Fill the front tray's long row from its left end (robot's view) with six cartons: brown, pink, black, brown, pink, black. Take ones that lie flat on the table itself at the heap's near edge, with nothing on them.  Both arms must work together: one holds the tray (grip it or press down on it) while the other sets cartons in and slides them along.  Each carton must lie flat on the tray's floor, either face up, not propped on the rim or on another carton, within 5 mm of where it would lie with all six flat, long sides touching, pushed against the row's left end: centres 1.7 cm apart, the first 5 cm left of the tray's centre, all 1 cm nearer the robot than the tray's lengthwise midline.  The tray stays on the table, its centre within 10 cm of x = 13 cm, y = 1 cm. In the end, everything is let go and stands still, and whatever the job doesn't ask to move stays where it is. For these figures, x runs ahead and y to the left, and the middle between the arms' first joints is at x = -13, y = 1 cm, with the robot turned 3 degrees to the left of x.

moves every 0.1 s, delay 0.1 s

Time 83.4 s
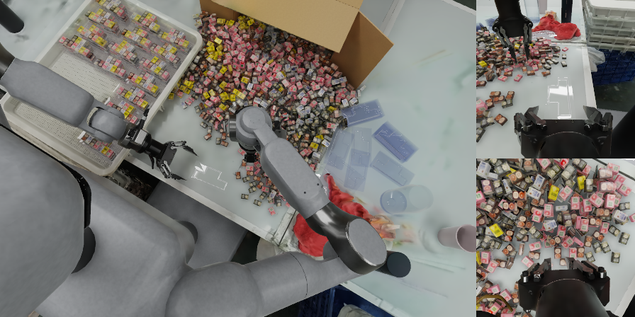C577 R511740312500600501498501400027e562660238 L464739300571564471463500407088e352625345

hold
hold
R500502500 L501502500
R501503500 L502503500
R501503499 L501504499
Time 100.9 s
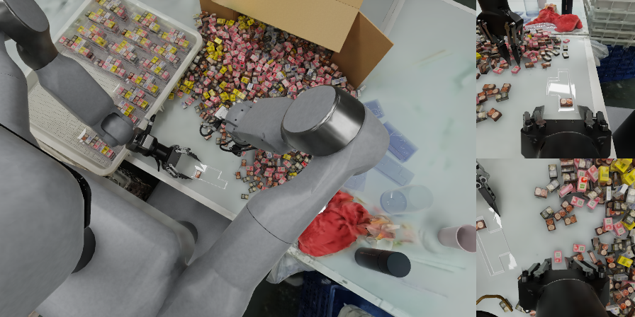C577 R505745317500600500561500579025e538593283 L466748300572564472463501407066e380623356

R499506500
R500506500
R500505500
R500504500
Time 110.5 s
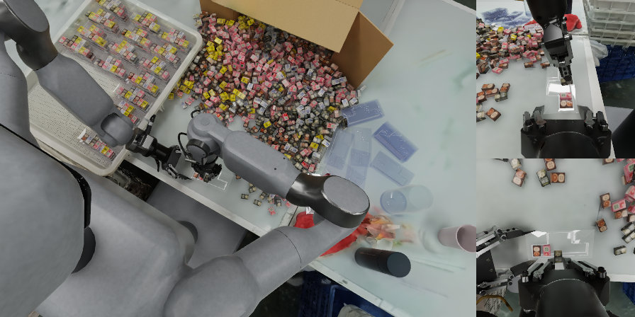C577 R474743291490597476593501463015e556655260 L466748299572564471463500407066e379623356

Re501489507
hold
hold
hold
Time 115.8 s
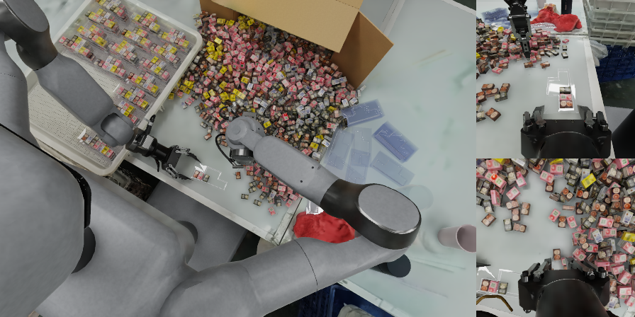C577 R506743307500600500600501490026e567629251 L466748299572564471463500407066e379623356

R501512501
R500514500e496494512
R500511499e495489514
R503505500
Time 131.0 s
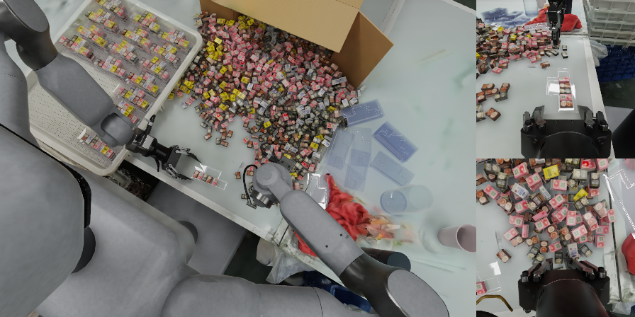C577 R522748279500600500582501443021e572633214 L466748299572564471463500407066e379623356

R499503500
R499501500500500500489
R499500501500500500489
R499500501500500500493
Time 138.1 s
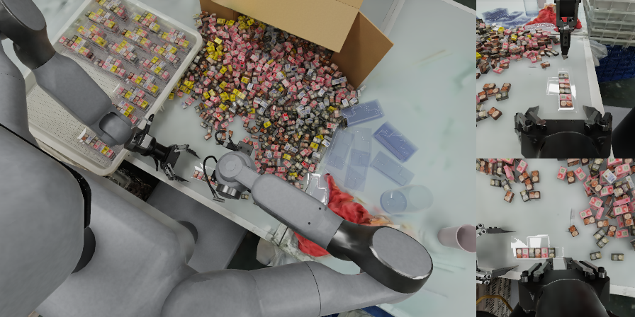C577 R489734287490599503592511463020e570635236 L464746300571564471463500407087e376619355

R503488500497499490500e493497530 L484476507
R501492501498499494500 L486478507
R500496500 L493487504
L499495502
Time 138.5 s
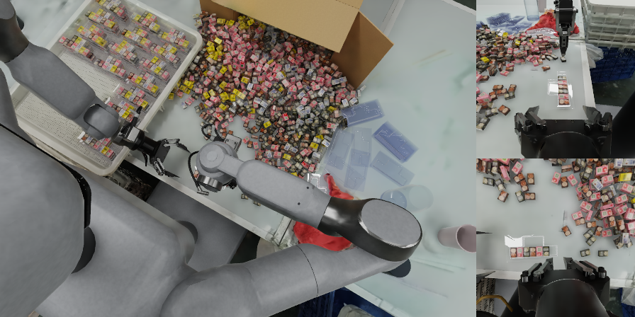C577 R490730287500600500593500464020e568634246 L458738302571564472463500407087e370611352

hold
hold
hold
hold
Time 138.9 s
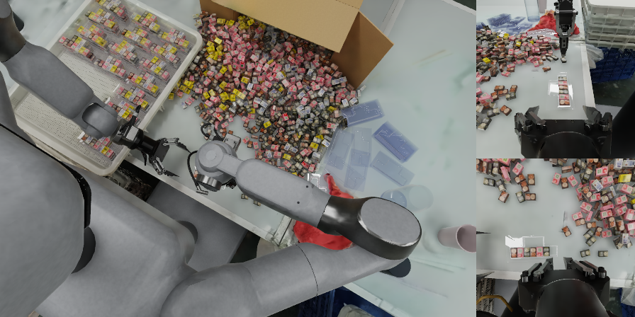C577 R490730287500600500593500464020e568634247 L458738302571564471463500407087e369611352

hold
hold
hold
hold
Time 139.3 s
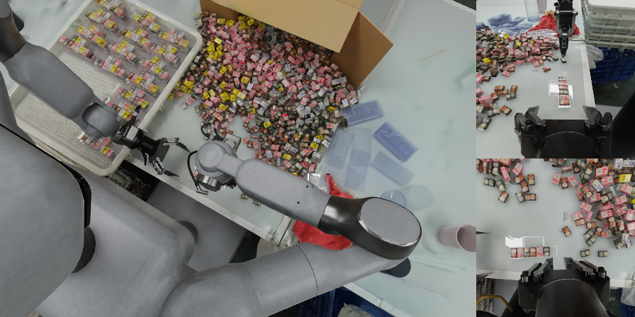C577 R490730287500600500593500464020e568634247 L458738302571564471463500407087e369611352

hold
hold
hold
hold
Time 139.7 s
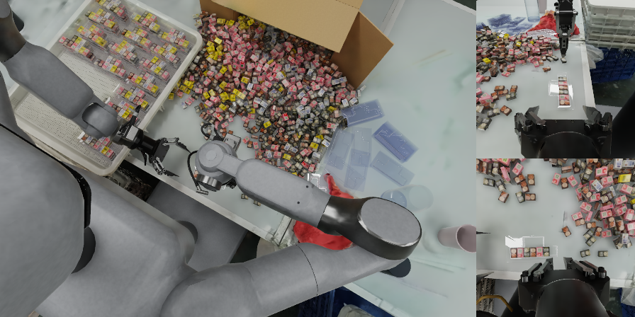C577 R490730287500600500593500464020e568634247 L458738302571564471463500407087e369611352

done
